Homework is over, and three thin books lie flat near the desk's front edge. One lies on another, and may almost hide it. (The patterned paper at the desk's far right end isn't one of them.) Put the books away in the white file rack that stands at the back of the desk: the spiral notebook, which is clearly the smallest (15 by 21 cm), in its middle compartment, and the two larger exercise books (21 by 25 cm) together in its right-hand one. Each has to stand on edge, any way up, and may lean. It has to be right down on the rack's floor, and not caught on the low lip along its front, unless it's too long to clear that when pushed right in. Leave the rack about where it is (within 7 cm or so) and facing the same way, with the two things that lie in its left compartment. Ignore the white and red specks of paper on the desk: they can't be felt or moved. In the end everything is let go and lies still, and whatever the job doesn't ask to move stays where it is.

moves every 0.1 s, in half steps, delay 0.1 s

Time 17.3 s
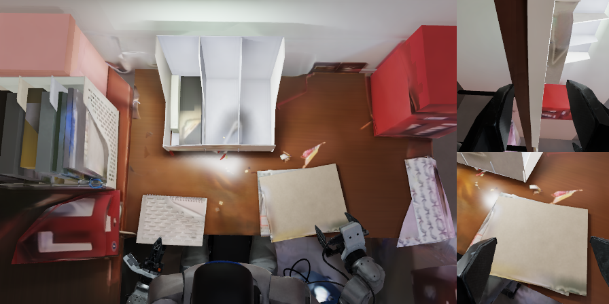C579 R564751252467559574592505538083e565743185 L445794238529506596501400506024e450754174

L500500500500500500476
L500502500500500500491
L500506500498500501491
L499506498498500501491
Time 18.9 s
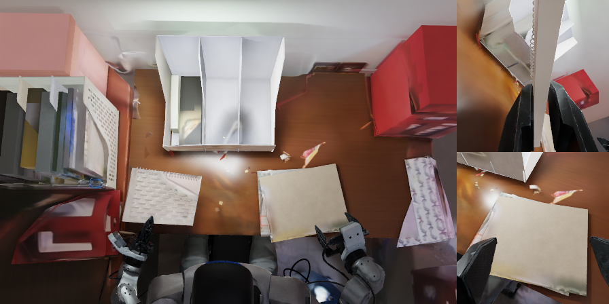C579 R564751252467559574592505538083e565743185 L443760257537492593547416474010e446753175

L526420550531502541491
L536426552521494545491
L548432550519492544491
L556438549517492541491
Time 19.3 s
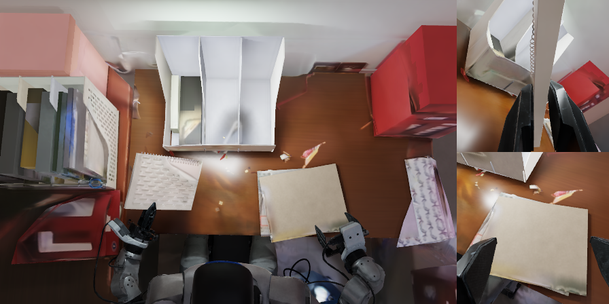C579 R564751252467559574592505538083e565743185 L447752265537493593566431469010e445756179

L548452537516496530491
L549456534516494528491
L556456538515494531491
L554456534514496529491e482520546
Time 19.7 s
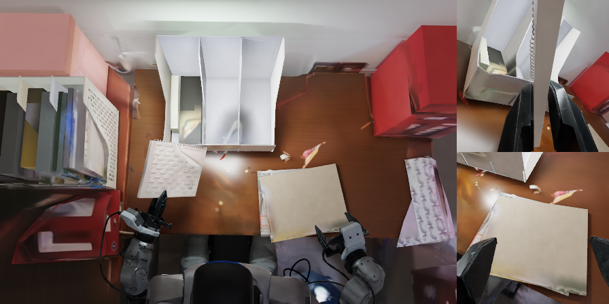C579 R564751252467559574592505538083e565743185 L457745274533496594581449470010e442760187

L557458535513496532491e464510555
L558456539514494533491
L555452532516496525491
L558450528517496523491
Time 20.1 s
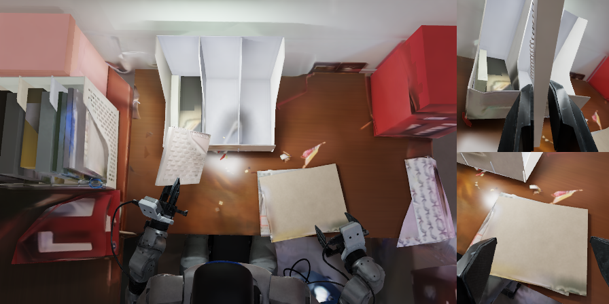C579 R564751252467559574592505538083e565743185 L465742281530501595591469472010e434760200

L552450531518494520491
L553450528517496523491
L533468513511498515491
L528472509509500514491
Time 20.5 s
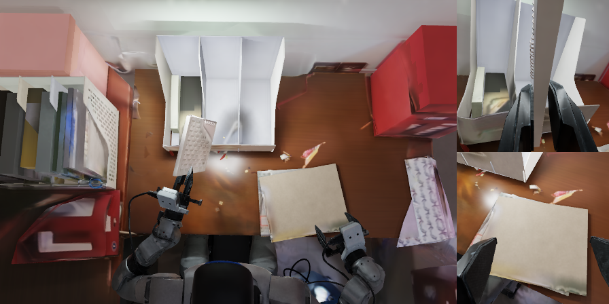C579 R564751252467559574592505538083e565743185 L472738287527500596595482474010e429758214

L527468509510500513491
L530462512512500512491e499486563
L525472510511500508491e500484551
L520476510510500506491
